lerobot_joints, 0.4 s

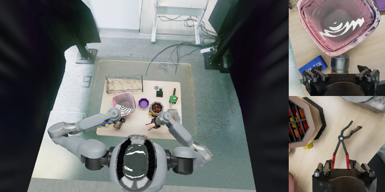R joints -60 54 -11 115 134 16 84, 278 -93 73, -2 25 -97, -88 -46 -11, 48. L joints 35 -29 35 -126 -132 41 -82, 299 215 132, 12 6 -99, -27 -96 -10, 98. Camera 13 -20 1427, 37 1 -93, 5 -100 1
{"right_j1.pos": -60.2, "right_j2.pos": 54.1, "right_j3.pos": -10.6, "right_j4.pos": 115.2, "right_j5.pos": 133.7, "right_j6.pos": 15.9, "right_j7.pos": 84.4, "right_grip.pos": 47, "left_j1.pos": 34.5, "left_j2.pos": -28.9, "left_j3.pos": 35.3, "left_j4.pos": -125.6, "left_j5.pos": -131.9, "left_j6.pos": 41.3, "left_j7.pos": -82.4, "left_grip.pos": 96}

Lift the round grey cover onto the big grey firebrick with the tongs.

{"right_j1.pos": -51.7, "right_j2.pos": 56.7, "right_j3.pos": -23.8, "right_j4.pos": 105.6, "right_j5.pos": 134.1, "right_j6.pos": 10.0, "right_j7.pos": 84.1, "right_grip.pos": 46, "left_j1.pos": 29.7, "left_j2.pos": -31.9, "left_j3.pos": 45.9, "left_j4.pos": -120.5, "left_j5.pos": -131.6, "left_j6.pos": 40.7, "left_j7.pos": -82.0, "left_grip.pos": 95}
